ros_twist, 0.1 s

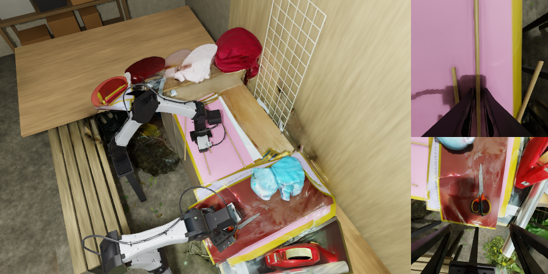R 272 -293 187, 41 5 -91, 11 -99 0, 98. L 398 149 32, -5 -22 -98, -98 19 1, 20. Camera 107 -501 1195, 24 50 -83, 90 -43 0

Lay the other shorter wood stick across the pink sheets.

right_twist: {linear: {x: 0.000, y: 0.000, z: 0.000}, angular: {x: 0.00, y: 0.00, z: 0.00}}
right_gripper: {position: 0.098}
left_twist: {linear: {x: 0.002, y: -0.002, z: 0.006}, angular: {x: 0.00, y: 0.00, z: 0.00}}
left_gripper: {position: 0.020}
